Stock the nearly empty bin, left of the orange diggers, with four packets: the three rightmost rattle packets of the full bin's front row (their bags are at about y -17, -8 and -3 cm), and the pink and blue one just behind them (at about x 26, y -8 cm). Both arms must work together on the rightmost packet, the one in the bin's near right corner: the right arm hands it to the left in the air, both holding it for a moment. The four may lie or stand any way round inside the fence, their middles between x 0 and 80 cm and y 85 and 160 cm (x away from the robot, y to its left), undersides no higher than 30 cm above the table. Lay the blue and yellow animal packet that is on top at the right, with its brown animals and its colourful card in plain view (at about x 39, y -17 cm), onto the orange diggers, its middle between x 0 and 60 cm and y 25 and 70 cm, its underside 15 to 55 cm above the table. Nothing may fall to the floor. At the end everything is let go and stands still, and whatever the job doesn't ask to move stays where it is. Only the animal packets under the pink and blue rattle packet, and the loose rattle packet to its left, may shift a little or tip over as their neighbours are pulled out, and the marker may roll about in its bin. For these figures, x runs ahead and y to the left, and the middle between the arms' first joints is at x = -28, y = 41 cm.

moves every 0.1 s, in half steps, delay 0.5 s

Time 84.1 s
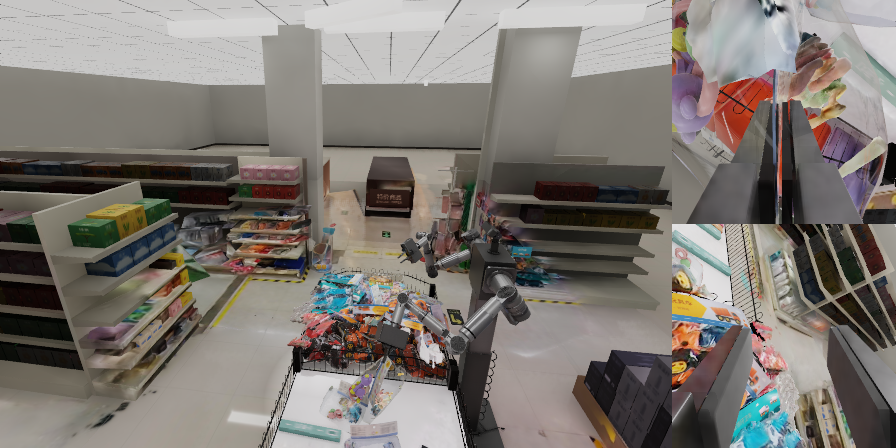C520 R603746738426527438448419527028e679801799 L560795549475577441591539512001e644771563

L595570446501490467499e524522484
L539526478500496488499e511510494
L508504497
hold
hold
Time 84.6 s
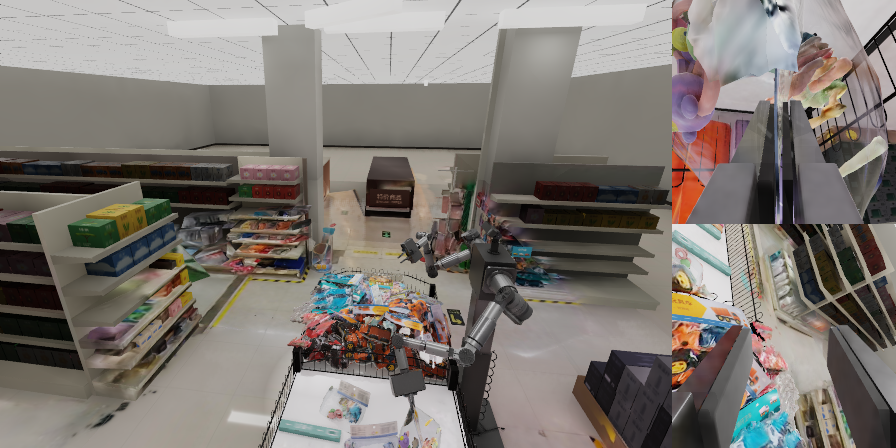C520 R603746738426527438448419527028e679801799 L595837522527577443596484523001e652781558

hold
R500502502498500498500e502502500
R499508504491502495500e508510499
R495516509484506490500e518520499
R494526515475508483500e526528498
R493534519469508478500e536536497
R492546525462512473500e546542495
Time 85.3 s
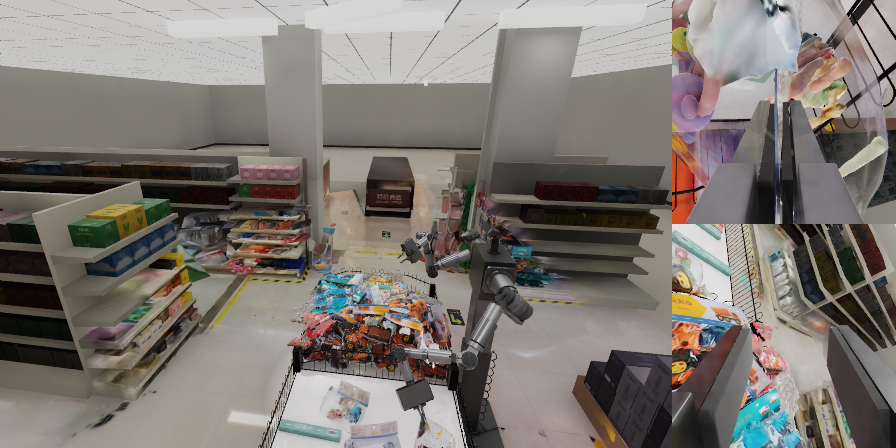C520 R603747738426527439448419527028e680803799 L601840519533576443594478525001e654784556

R492554531455514470500e556548496
R494564539453516466500e564552495
R493572548448520463500e572552494
R496580555444522460500e582554492
R499590563441524458500e588552493
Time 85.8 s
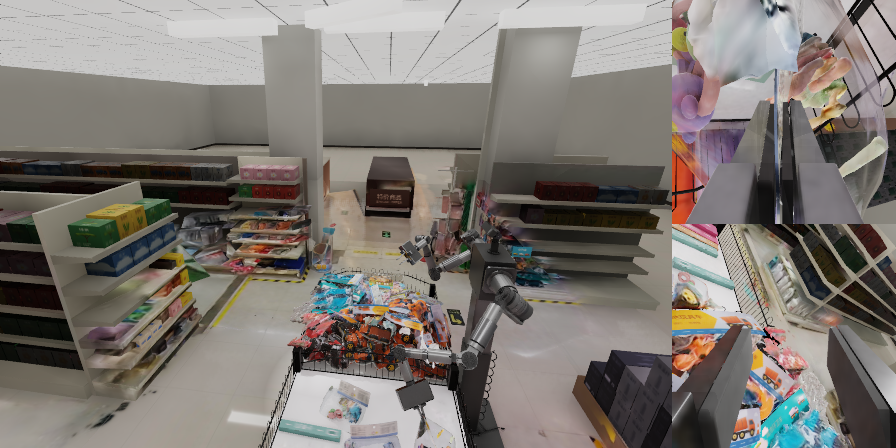C520 R602753742425523438439439550028e687810798 L601840519533576443594478525001e654784556

R502596570437528459500e598550492
R509606577437530457500e604546491
R518616584437530457500e608540490
R525618591435534457500e612534490
R534622594437536459500e614526489
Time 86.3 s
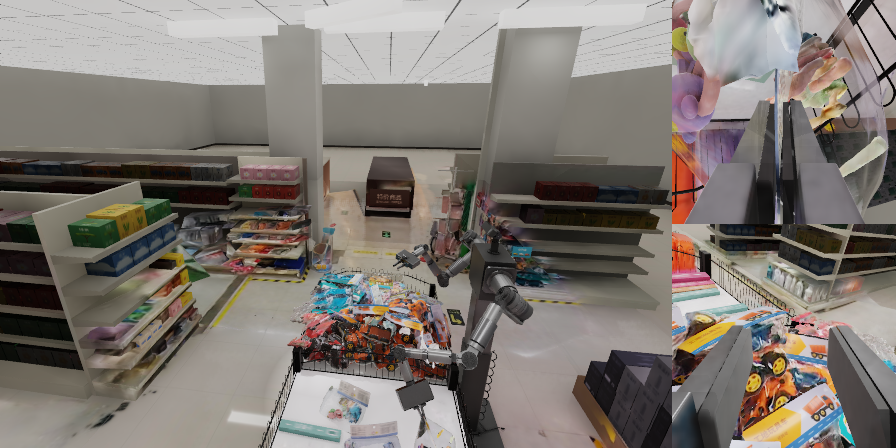C520 R600770755421518442440496580028e706822797 L601840519533576443594478525002e654784556

R544624597440538460500e616518489
R555628601440540462500e616512491
R563624602442540466500e614504491
R574620602447540467500e610498492
R579612598451540471500e604492491
